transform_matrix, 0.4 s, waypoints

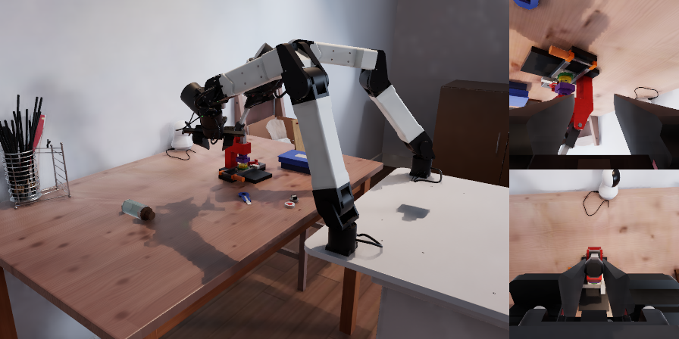R 466 7 241, 73 -6 -68, -8 -100 1, 21. L 454 188 145, 39 -54 -74, 84 53 5, 38. Camera -343 1109 502, 55 -77 -33, -81 -58 1
right matrix: 0.682 -0.082 0.727 0.466 -0.053 -0.997 -0.064 0.007 0.730 0.005 -0.684 0.241; gripper: 0.021
left matrix: -0.372 0.845 0.385 0.454 0.647 0.533 -0.545 0.188 -0.666 0.047 -0.745 0.145; gripper: 0.038

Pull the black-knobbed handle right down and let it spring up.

right matrix: 0.605 -0.085 0.792 0.448 -0.053 -0.996 -0.066 0.008 0.795 -0.002 -0.607 0.227; gripper: 0.015
left matrix: -0.372 0.844 0.385 0.455 0.647 0.534 -0.544 0.188 -0.665 0.047 -0.745 0.145; gripper: 0.039
